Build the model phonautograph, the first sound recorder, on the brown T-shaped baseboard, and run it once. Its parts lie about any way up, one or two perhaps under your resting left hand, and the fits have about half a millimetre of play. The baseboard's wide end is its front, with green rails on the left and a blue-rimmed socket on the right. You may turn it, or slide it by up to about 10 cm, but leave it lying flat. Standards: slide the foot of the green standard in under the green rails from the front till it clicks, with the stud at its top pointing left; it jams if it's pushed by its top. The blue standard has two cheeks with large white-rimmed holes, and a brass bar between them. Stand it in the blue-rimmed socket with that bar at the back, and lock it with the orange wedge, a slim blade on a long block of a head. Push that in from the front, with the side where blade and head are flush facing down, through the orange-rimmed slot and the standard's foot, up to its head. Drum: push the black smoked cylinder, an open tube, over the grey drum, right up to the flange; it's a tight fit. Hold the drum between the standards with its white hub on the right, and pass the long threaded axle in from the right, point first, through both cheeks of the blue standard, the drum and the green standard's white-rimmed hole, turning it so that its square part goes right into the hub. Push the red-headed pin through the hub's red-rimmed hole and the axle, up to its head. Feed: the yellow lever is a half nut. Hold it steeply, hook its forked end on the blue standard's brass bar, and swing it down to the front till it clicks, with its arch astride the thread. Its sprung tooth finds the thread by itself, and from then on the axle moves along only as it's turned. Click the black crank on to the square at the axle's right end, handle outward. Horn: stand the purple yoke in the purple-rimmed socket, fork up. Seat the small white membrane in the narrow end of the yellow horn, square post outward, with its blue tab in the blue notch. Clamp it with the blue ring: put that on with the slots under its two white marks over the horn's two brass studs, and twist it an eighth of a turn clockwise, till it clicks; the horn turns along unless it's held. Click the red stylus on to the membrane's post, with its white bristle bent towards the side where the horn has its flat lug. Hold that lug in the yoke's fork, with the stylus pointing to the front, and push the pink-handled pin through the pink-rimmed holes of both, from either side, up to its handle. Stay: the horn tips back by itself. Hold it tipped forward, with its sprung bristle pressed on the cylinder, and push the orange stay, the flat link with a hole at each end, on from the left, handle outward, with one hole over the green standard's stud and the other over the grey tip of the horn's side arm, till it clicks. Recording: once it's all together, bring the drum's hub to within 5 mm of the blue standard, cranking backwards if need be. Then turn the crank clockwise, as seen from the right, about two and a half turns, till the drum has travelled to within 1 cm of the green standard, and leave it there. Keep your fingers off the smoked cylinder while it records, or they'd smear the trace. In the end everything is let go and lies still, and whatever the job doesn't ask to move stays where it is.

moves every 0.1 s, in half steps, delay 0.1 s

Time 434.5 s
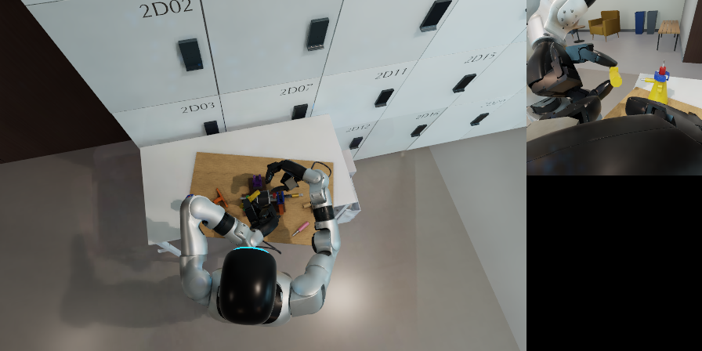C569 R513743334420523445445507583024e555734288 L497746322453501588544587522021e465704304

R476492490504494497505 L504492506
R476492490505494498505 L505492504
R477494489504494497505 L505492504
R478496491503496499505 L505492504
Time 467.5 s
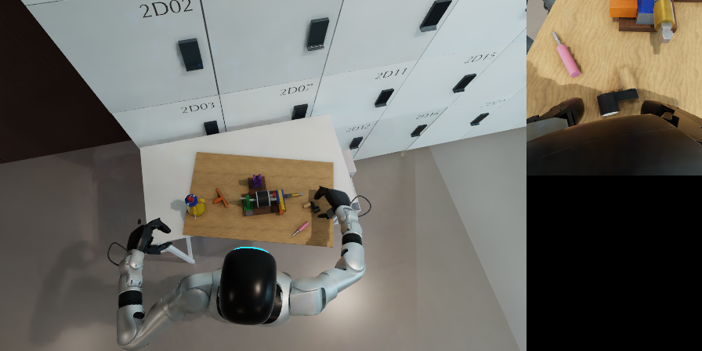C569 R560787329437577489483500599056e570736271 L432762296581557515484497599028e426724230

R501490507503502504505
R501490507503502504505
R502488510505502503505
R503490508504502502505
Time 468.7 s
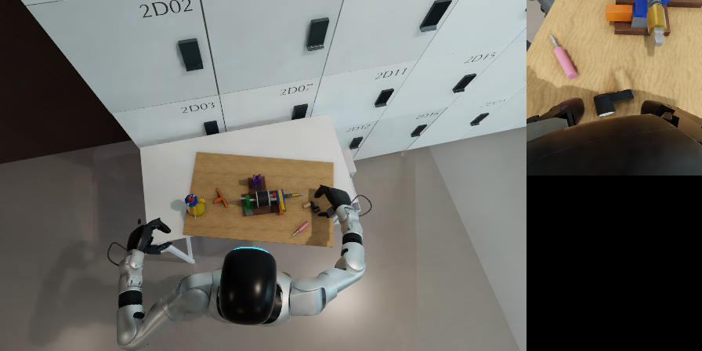C569 R560786330436576492485498599056e570736272 L432762296581557515484497599028e426724230

R498500499500500500505
R498500499500500500505
R498500499500500500505
R501502498498500499505
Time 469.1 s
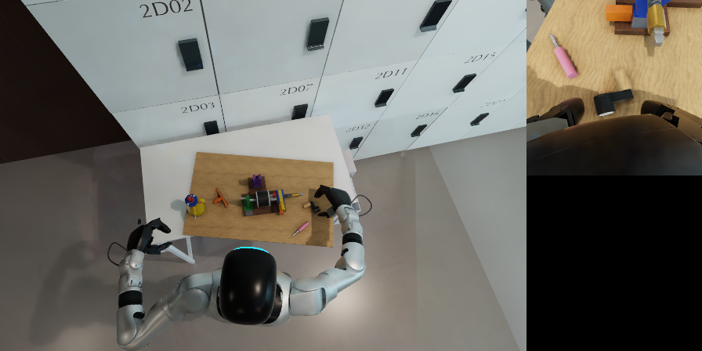C569 R560785330436576492484498599056e570736272 L432762296581557515484497599028e426724230

R501502498498500499505
R500502500501492494505
R499500502504482487505
R496498503505474480505
R494498504505472480505
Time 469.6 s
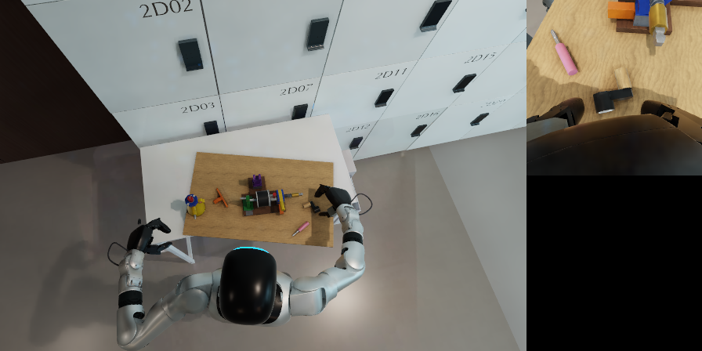C569 R560785331439579490479497598056e570735273 L432762296581557515484497599028e426724230

R494498504505472480505
R494500504505472480505
R496502500503482486505
R496502498501490494505
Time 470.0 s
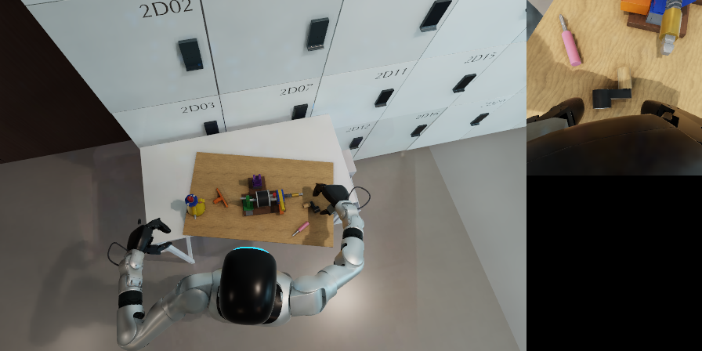C569 R559784332451585484464497593056e569734275 L432762296581557515484497599028e426724230

R496502498499496497505
R500500500501498498505
R499500502501498498505
R499500502501498498505
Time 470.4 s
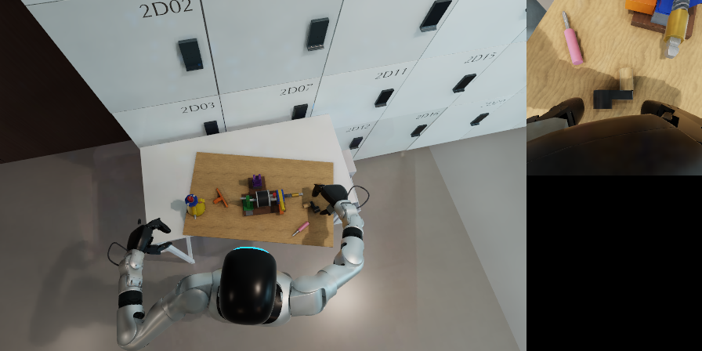C569 R559785331452586483462497592056e569734276 L432762296581557515484497599028e426724230

R499500502500498500505
R497500501500500500505
R497500501500500500505
R498500499500500500505
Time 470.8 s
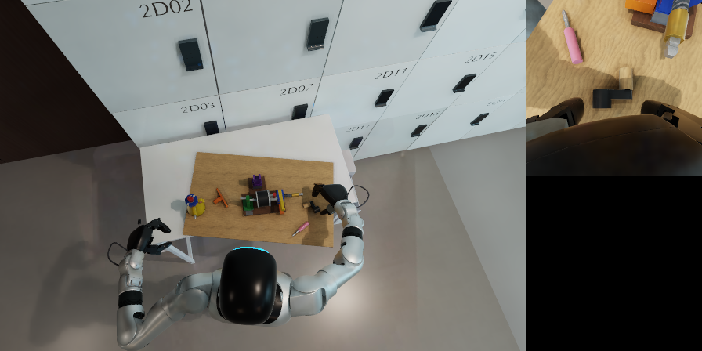C569 R559785332453586483461497592056e568734276 L432762296581557515484497599028e426724230

R503500499500500500505
R503500499500500500505
R496512498500500500505
R488518497500500500505
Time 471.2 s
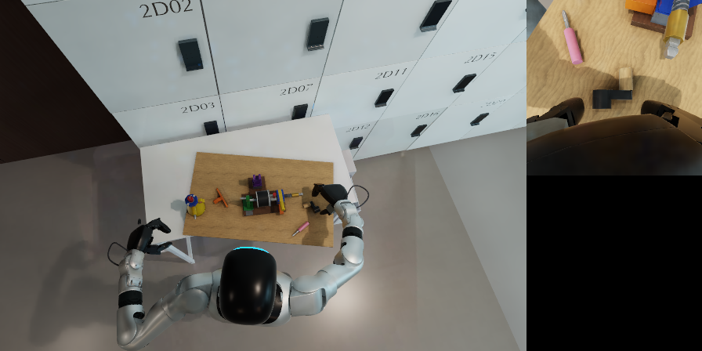C569 R559785332453586483461497592056e568734276 L432762296581557515484497599028e426724230

R487524496498498499505
R493516496498498499505
R493514496500498500505
R494512499500500500505
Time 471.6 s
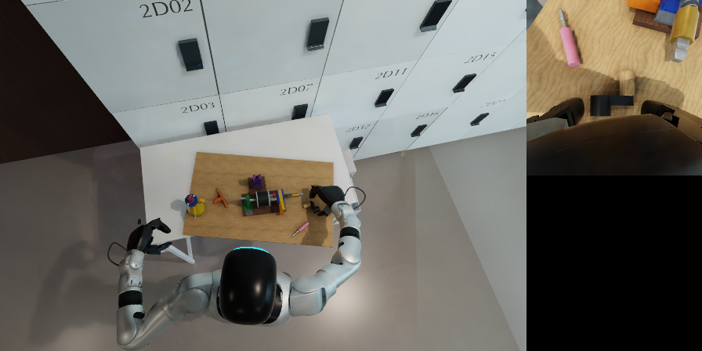C569 R557788331453587482461498592056e567735276 L432762296581557515484497599028e426724230

R487514498500498500505
R488518497500498500505
R493516496500498500505
R495512496500500500505
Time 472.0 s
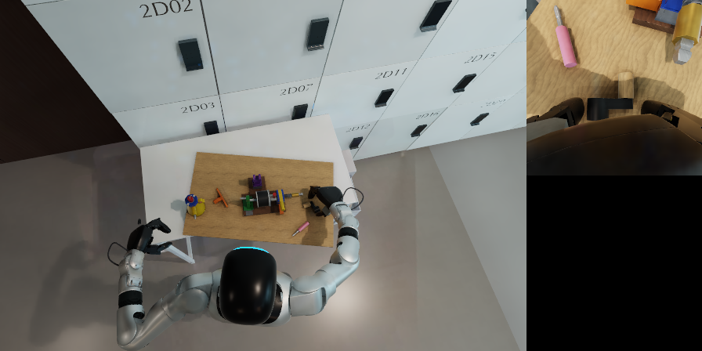C569 R556790331453587483460497592056e566736277 L432762296581557515484497599028e426724230

R497508496498500499505
R498502499500500500505
R499504497498500499505
R499504497498500499505
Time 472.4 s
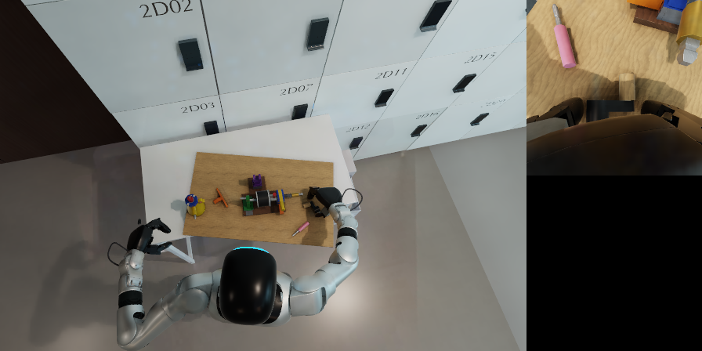C569 R556791331453587483460497592056e566737277 L432762296581557515484497599028e426724230

R498504499498500499505
R499502497500500500505
R499504497500500500505
R497502496500498500505
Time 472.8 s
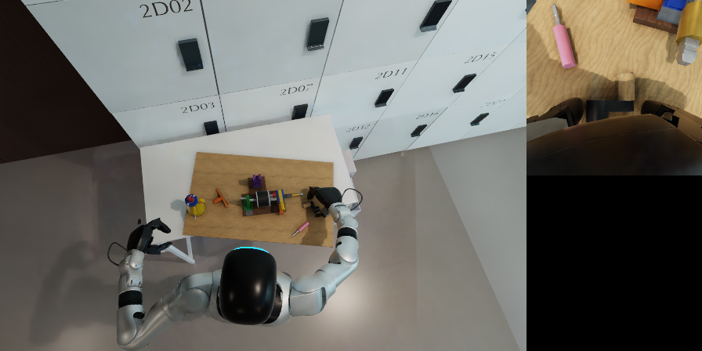C569 R556791331453587483461497592057e566737277 L432762296581557515484497599028e426724230

R499504497498498499505
R499502497498500499505
R499502497498500499505
hold
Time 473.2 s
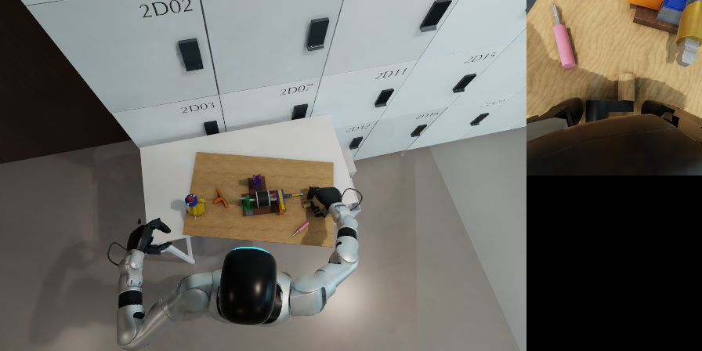C569 R556791331454587483460497592057e566737277 L432762296581557515484497599028e426724230

hold
hold
R499502497499500502460
R499502497499500502460
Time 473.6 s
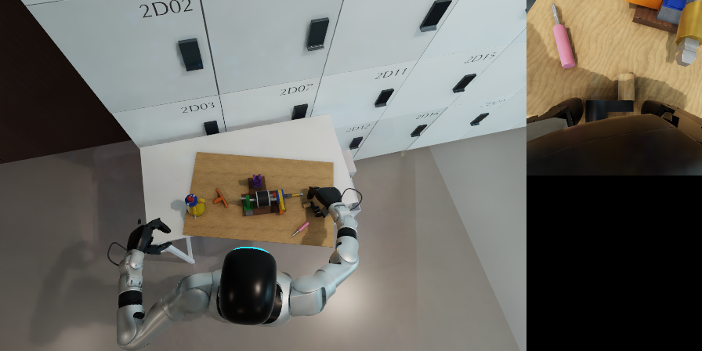C569 R556791331454587482460498592055e566737277 L432762296581557515484497599028e426724230

R498502499501500503460
R496502503502500501460
R496502503502500501460
R496502503500502500460
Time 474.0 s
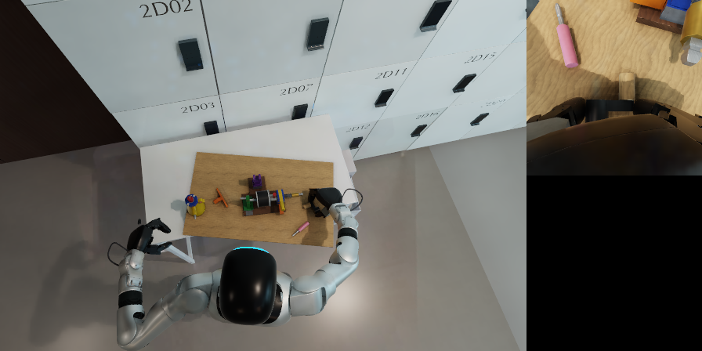C569 R556791330454587482460498591047e566737277 L432762296581557515484497599028e426724230

R496502503
R496500503
R496500503
R496502503
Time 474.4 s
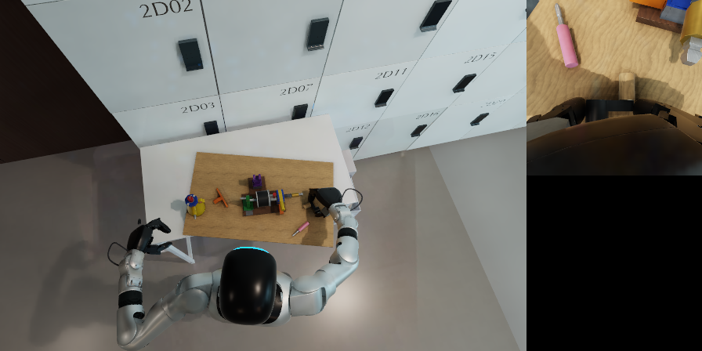C569 R556791330454587482460498592047e566737277 L432762296581557515484497599028e426724230

hold
hold
R496502503
R496500503
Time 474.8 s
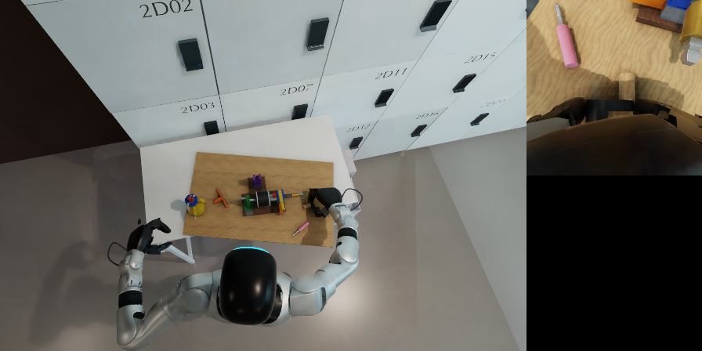C569 R556791330454587482460498592047e567736276 L432762296581557515484497599028e426725230

R499480502 L530480512507512490500
R501458503 L560460523513524482500
R516438508500502500490 L580452528520532477500
R524426519501506498490 L583456525520532477500
R524442519501506498490 L558472517514524485500
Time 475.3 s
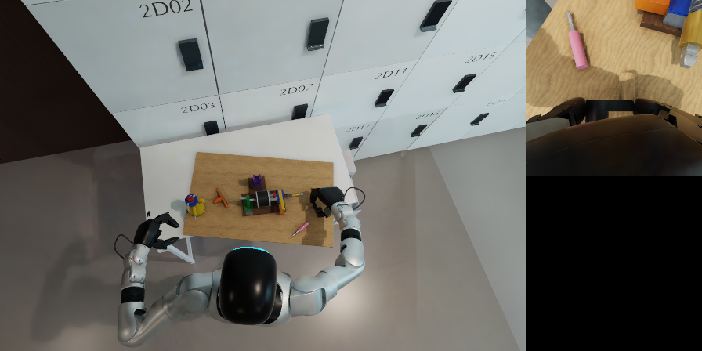C569 R558786329456587479460502592047e570734274 L440756300587548509496489599028e425726232

R517432520500506500490 L550478511512522486500
R513420520499504502490 L550480511512522486500
R514410520501504503490 L555478511514524485500
R491412518500496509490 L554478508514526485500
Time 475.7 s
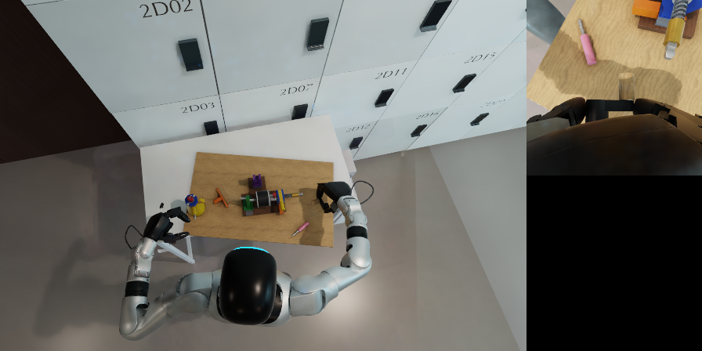C569 R562776331458588476461507592047e572728274 L449752303591541502507481598028e425729235

R472412515497490514490 L552478508513526486500
R460410514497484516490 L552478508513526486500
R450418511498480517490 L555476507515528487500
R440426509498474517490 L560474505518532486500
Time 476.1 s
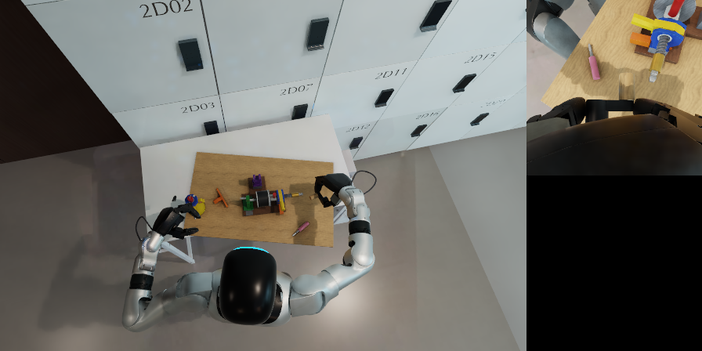C569 R558764332456584469454509589047e573724276 L457748305593535492519471594028e424733240

R445440509501476516490 L550478502514528489500
R437446507501470516490 L552480499514528489505e497510534
R433448505501468516490 L556478499516532490505e498512541
R445456504502474514490 L545480500515526492505
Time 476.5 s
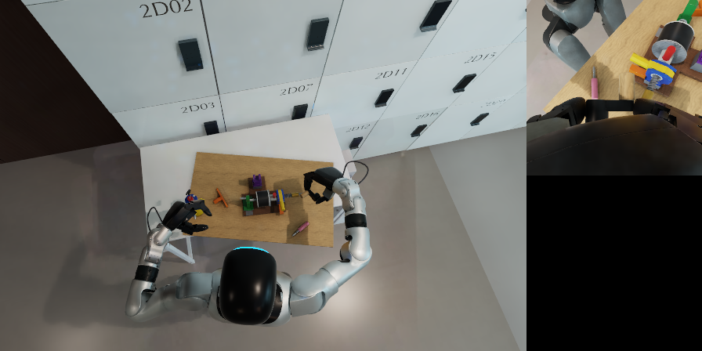C569 R547756332456579458439508579047e570722280 L466744306593531479532460586028e424736246

R445460502503472512490 L546480496515526492505
R436460500503466512490 L555478493517532493505
R421460497505458513490 L564474491522540495506
R419464492505458513490 L564476487522542495506
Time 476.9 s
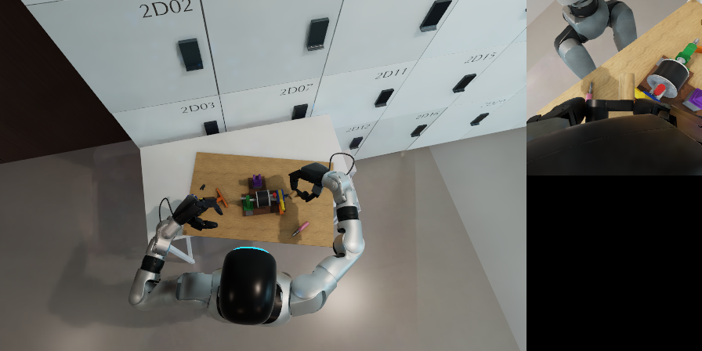C569 R537751331461576448424506565047e566722285 L475740306590530467544449574028e425739254

R424468487505458513490 L561480485523540498506
R423472485505456512490 L560480482522540500506
R424474483506456514490 L559482480523540502506
R423474480506458516490 L555484478525540503506
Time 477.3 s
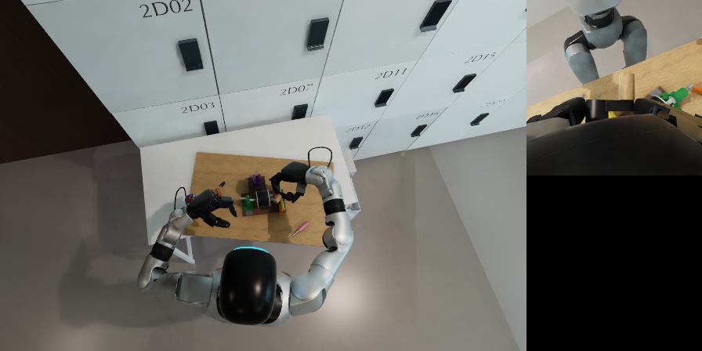C569 R523749328473574439410502543047e559723290 L485735304580535452558439554029e428742264

R420472477505460522490 L554486475524540505506
R421470475506462525490 L551486474525540508506
R431468477506468529490 L549490473525538508506
R441466480506476534490 L547492472527538509506
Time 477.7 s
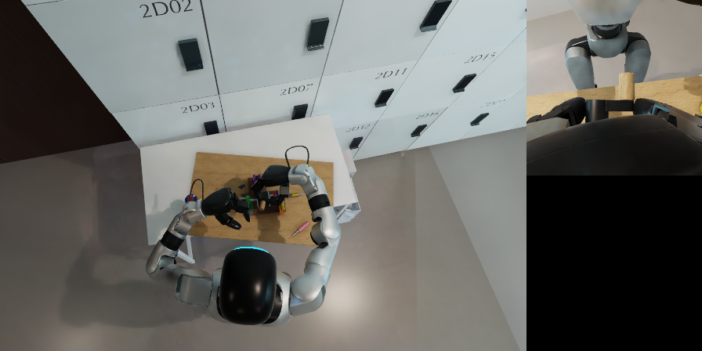C569 R510748323481572433402493520047e551724294 L494732301567545441570435529030e433743274

R462470490506486525490 L544496473528538511506
R481476497504494515490 L540496473530538512506
R492480503504500511490 L538500472529536514506
R492480503503500508490 L534502472527534513506
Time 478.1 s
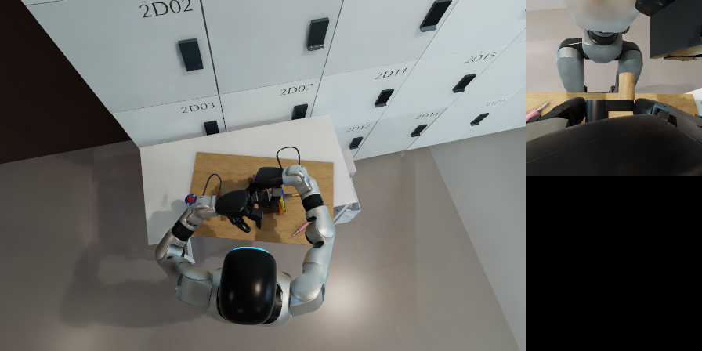C569 R505746321480571432402484512047e548725294 L501731297551559437577436502031e438742282

R492480503503500508490 L523504480519524511506
R493482505503500508490 L519504485517520511506
R494484504504500506490 L519502485518520509506
R496490503 L519502485520522510505
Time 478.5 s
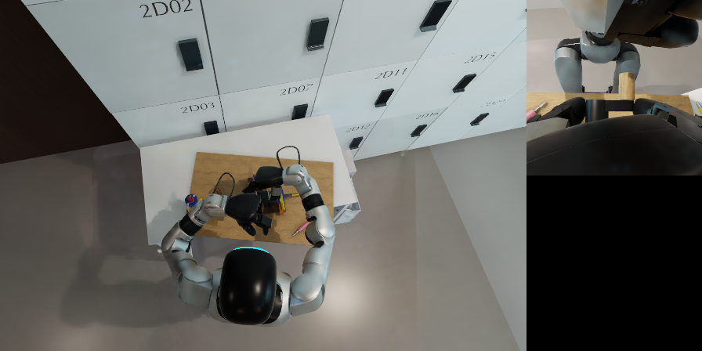C569 R504744321478570432402481512047e548725295 L505732294538569438580442484031e442740288

R497494501 L512502488514516507505
L512502488514514507505
L513502486516516508505
L515502487520520510505
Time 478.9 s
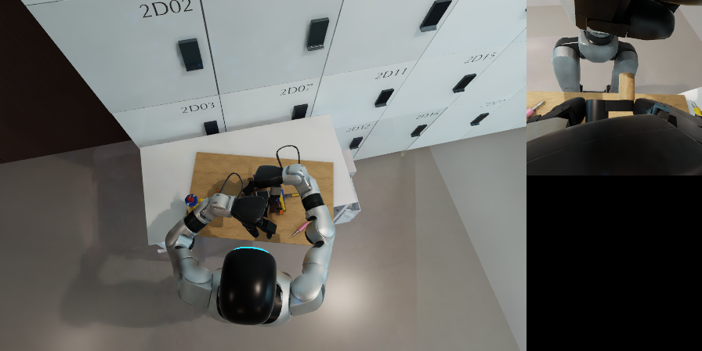C569 R504744321478571433403480511047e548725295 L508732292530575441581447473032e445739291

L512502488518518509505
L508502493511512505505
L504500495505506503505
L504498497504504502505
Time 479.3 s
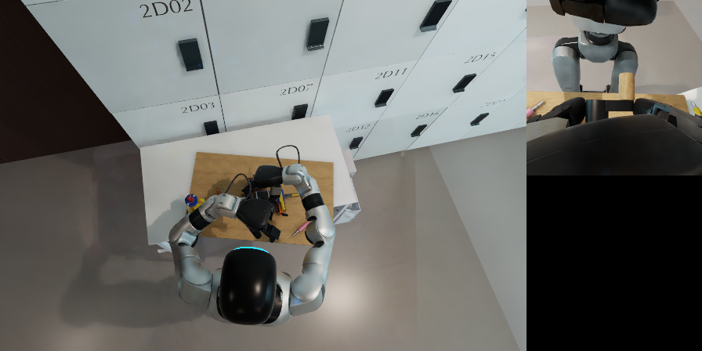C569 R504743321478571433403480511047e548725295 L509733291522581445580453463032e448738293

L504496497504504502505
L504496497504504502505
L504494497502504501505
L502496496502502501505
L501498498500502500505
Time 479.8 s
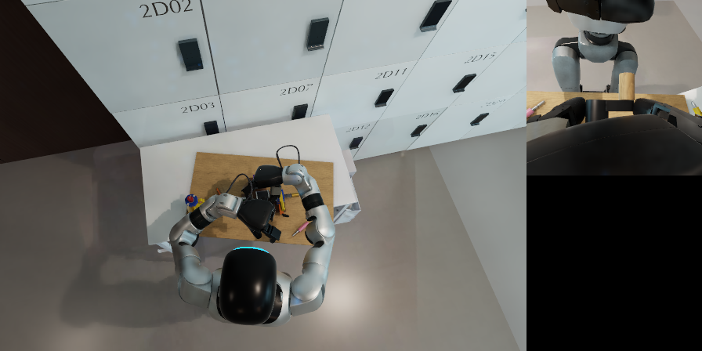C569 R504743321477571433403480511047e548725295 L509733291521582446580454462032e448737294

L501498498500502500505
L501498498501502498505
L500498500500500500505
L500500500500500500505
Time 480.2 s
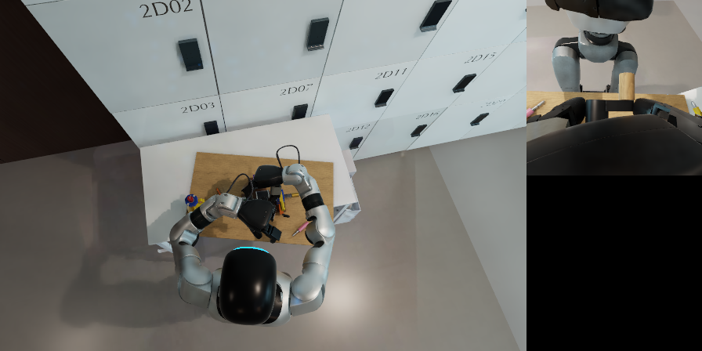C569 R504743321477571433403480511047e548725295 L510733290521582446580454461032e449737294

L500500500500500500505
R503500499 L507504495511510505505
L512508488522518513505
L515516487531524518505
L513524491532524520505
L512526495531524522505
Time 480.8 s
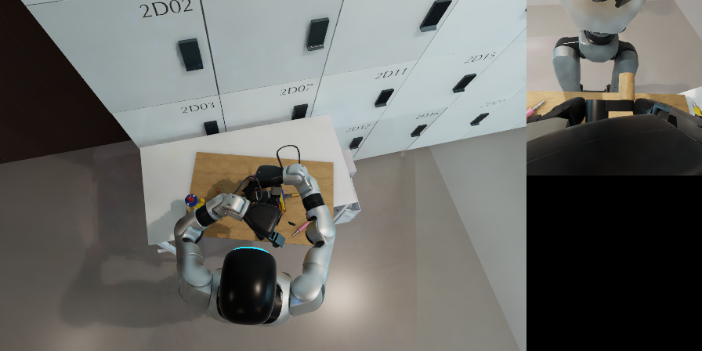C569 R504743321478571433403480511047e549725295 L512733288509589456577465447032e453734297

L508526497533522523505
L507526499533520523505
L506524501534520521505
L505524504534520521505
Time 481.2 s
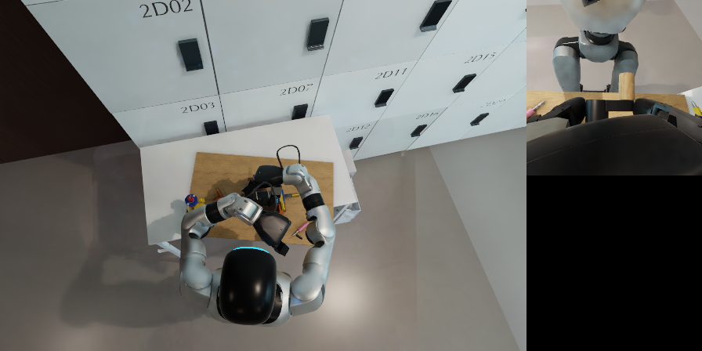C569 R504743321478571433403480511047e549725295 L513737287492596474571487431032e459730301

L503524508536520522505
L501524512536518522505
L499524515536516522505
L497522519536516522505
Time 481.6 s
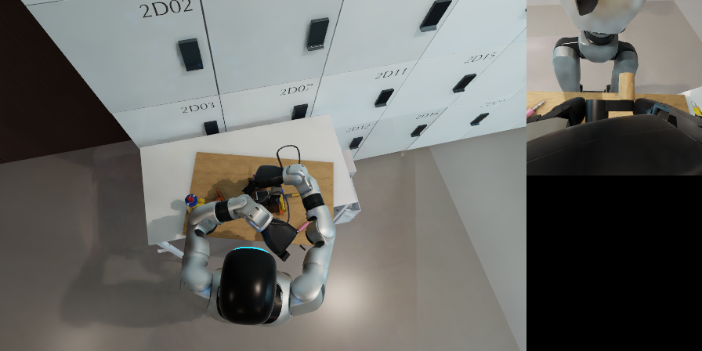C569 R504743321477571433403480512047e549725295 L514740288478598497561511422032e464725303

L497520521538516523505
L495518524538516523505
L494518526538514523505
L495514529536514522505
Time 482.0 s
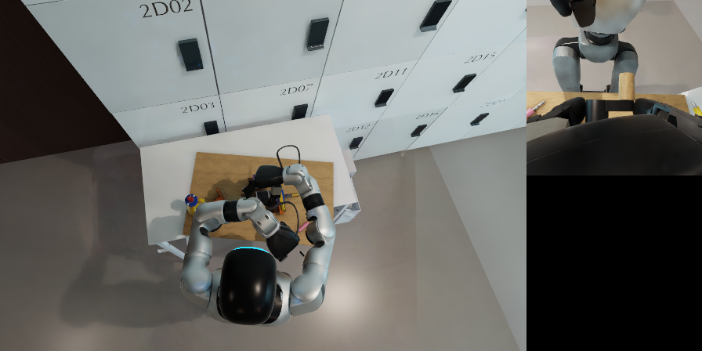C569 R504743321477571433403480512047e549725295 L513743291466592521549536421032e469721304

L494512530538514523505
L494510535538514523505
L493508537538512523505
L492504539538512523505
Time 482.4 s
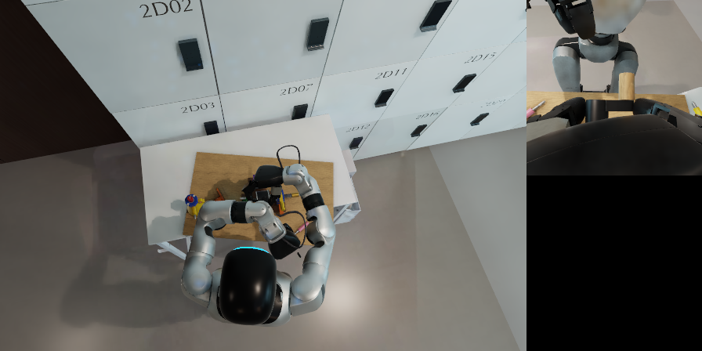C569 R504743321477571433403480511047e549725295 L512745295458579544534559427032e473717304

L491502540539512521505
L491500540539512521505
L492498543539512521505
L492494543540512522505e518464495
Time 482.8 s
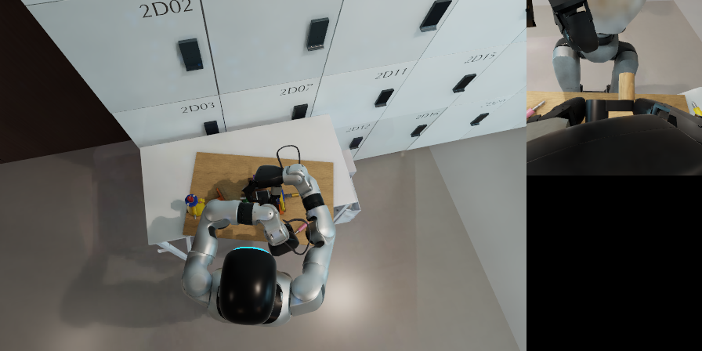C569 R504743321477571433403480511047e549725295 L511745301454561564519578440032e477713303

L494492544539510521505e516462494
L493496532526506515505
L495498529522504513505
L496496527521504512505
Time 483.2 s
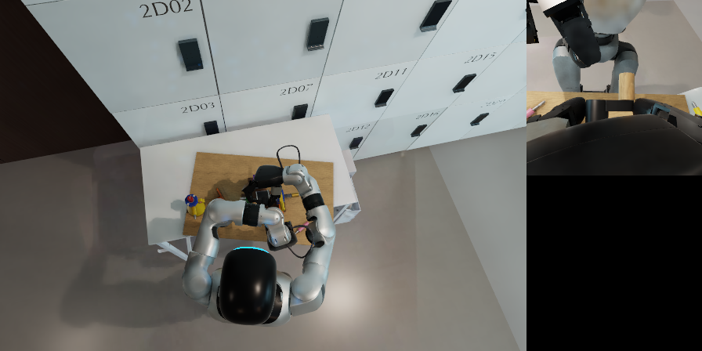C569 R504743321477571433403480511047e549725295 L510743307452542577506589455032e480708302

L498492528523506511505
L497494525518504509505
L498496521518504509505e509484495
L498500521517506511505e510486494
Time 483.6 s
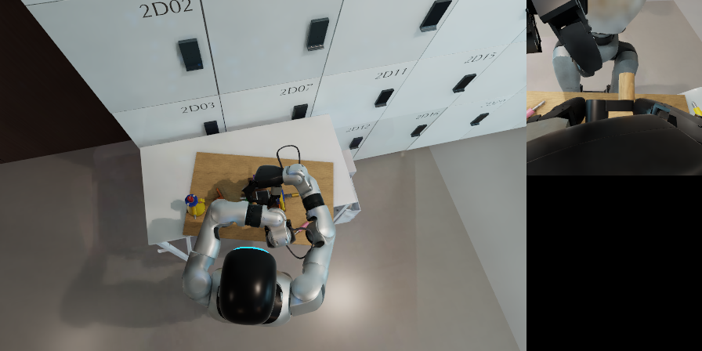C569 R504743321477571433403480511047e549725295 L510743310454531583498593464032e481707302

L499502524519508511505
L499504524519508511505
L499500520514504507505
L498498513509500504505
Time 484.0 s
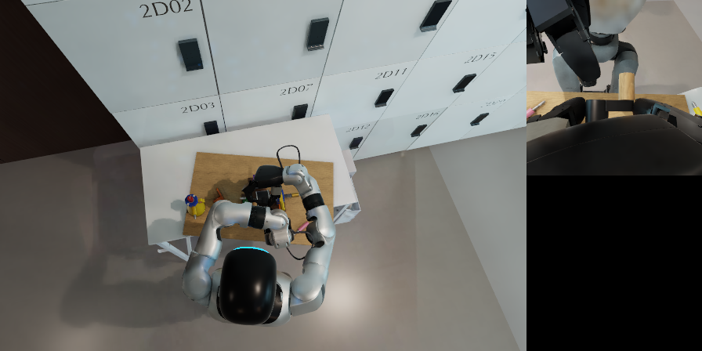C569 R504743321477571433403480511047e549725295 L510743312457521588490596473032e483705301

L497496510504498500505
L498496508504498500505
L499498506503498499505
L499498506503498499505
L499498506503498499505
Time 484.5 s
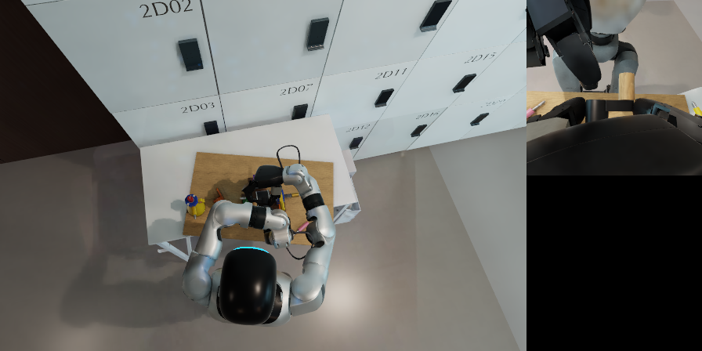C569 R504743321477571433403480511047e549725295 L510743313457518588489596474032e483705301

L500498504503498499505
L501500503501500498505
L499500502500500500505
L500500500500500500505
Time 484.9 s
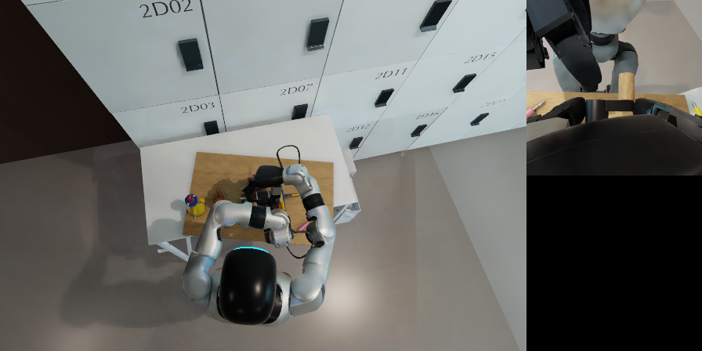C569 R504743321477571433403480511047e549725295 L510743314456517588489596476032e483705301

L501500498500500500505
L500500500500500500505
L496502509500500500505
L494504517498498499505
L493504519498498499505
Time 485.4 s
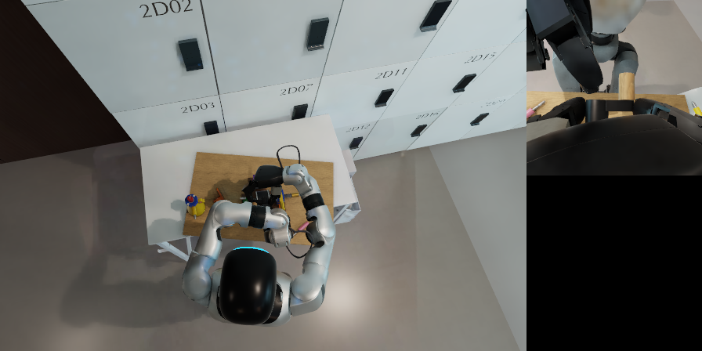C569 R504743321477571433403480511047e549725295 L509743315456517588489596476032e483706301

L496502513498500499505
L497502512500500500505
L497502512498500499505
L495502515498498499505
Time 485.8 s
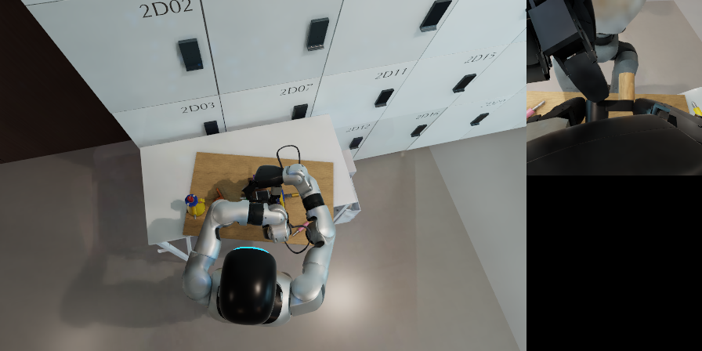C569 R504743321477571433403480511047e549725295 L508743317455518588490596475032e482707302

L495502515498498499505
L497502512500500500505
L497502505500500500505
L499502502500500500505
